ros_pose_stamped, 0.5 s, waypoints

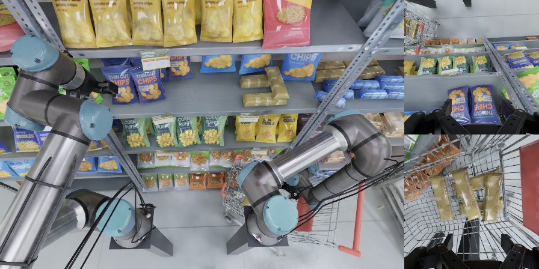R 238 -519 -482, -21 27 -94, -62 -78 -8, 83. L 366 331 309, 45 -2 -89, 2 100 -1, 88. Camera -160 -4 877, 53 -1 -85, -2 -100 1
right_pose: {position: {x: 0.2378, y: -0.5194, z: -0.4821}, orientation: {x: -0.932, y: 0.318, z: 0.146, w: 0.094}}
right_gripper: {position: 0.0835}
left_pose: {position: {x: 0.3662, y: 0.3308, z: 0.3090}, orientation: {x: 0.011, y: 0.972, z: -0.007, w: 0.234}}
left_gripper: {position: 0.0876}

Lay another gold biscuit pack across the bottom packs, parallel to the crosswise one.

right_pose: {position: {x: 0.1944, y: -0.5680, z: -0.6518}, orientation: {x: -0.921, y: 0.279, z: 0.223, w: 0.155}}
right_gripper: {position: 0.0762}
